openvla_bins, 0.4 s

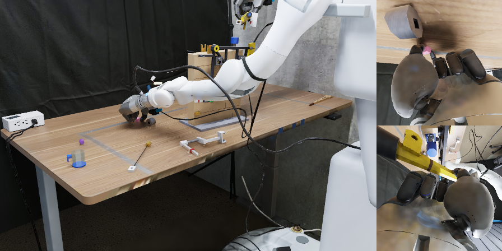R 220 -414 1483, -14 99 -8, 99 14 3, 18, tips -77 -150 221, -76 -177 223, -38 -138 130, -17 -140 127, 0 -149 119. L -212 -23 1590, 4 72 69, -99 -5 10, 20, tips -54 155 217, -54 185 219, -22 149 125, -2 151 121, 15 158 110. Camera 496, 0 -95 -32

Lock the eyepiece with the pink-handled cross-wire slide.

128 128 128 128 128 128 0 128 128 128 128 128 128 128 128 128 128 128 128 128 128 128 128 128 130 128 128 128 0 130 132 126 129 124 127 128 128 128 128 128 128 128 128 128
